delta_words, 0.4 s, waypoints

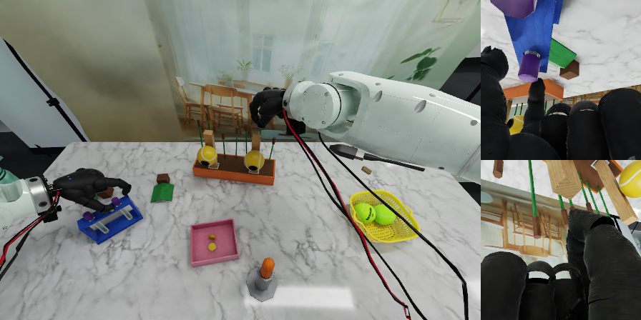R 38 351 459, -64 76 -4, 7 0 -100, 0, tips 19 -139 188, 7 -147 181, -10 -130 105, 7 -131 92, 23 -123 99. L -352 500 299, 49 86 -14, 26 0 97, 39, tips -31 119 208, -35 174 192, -21 130 100, -12 126 85, 11 123 92. Camera 611, 0 74 68, 100 0 0

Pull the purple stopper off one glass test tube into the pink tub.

R right 0 tipaway 0t499500500 L down 2 tipaway 0 close 39t515514496i509486496l500500500
